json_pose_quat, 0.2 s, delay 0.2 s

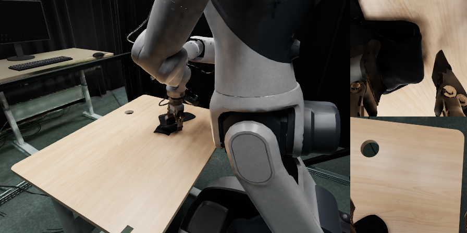R 459 -249 187, 80 10 -60, 13 -99 2, 121. L 250 -83 28, 0 0 -100, -91 41 0, 50. Camera -130 619 503, 42 -77 -47, -88 -48 1
{"right": {"position": [0.459, -0.249, 0.187], "rotation": [0.023, -0.892, -0.063, -0.448], "gripper": 0.121}, "left": {"position": [0.250, -0.083, 0.028], "rotation": [0.001, 0.542, -0.840, -0.002], "gripper": 0.050}}

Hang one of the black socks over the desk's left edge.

{"left": {"position": [0.249, -0.084, 0.025], "rotation": [0.002, 0.543, -0.840, -0.001], "gripper": 0.000}}
